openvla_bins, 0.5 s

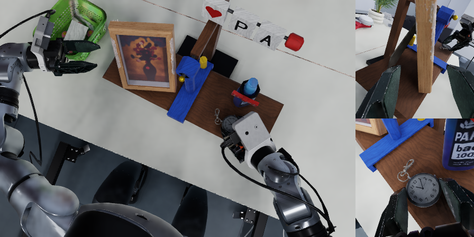R 116 15 707, -41 -55 73, 84 -54 6, 40. L -177 -130 699, 100 -2 -2, 0 83 -56, 49. Camera 833, 0 -19 -98

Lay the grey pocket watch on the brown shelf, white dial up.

127 132 138 129 129 128 103 128 128 128 128 128 128 155
